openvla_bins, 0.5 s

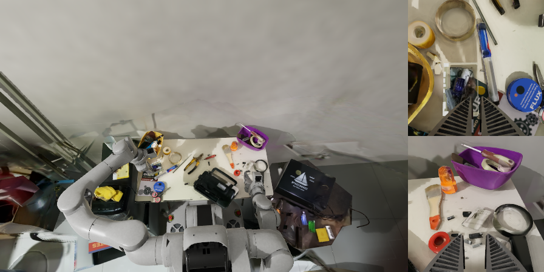R 270 226 1337, 0 -31 95, 100 3 1, 35. L -315 205 1345, 18 47 86, 40 77 -50, 12. Camera 1302, -2 -53 -85

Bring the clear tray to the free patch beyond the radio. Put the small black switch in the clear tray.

128 128 128 128 128 128 76 128 128 130 131 128 128 27
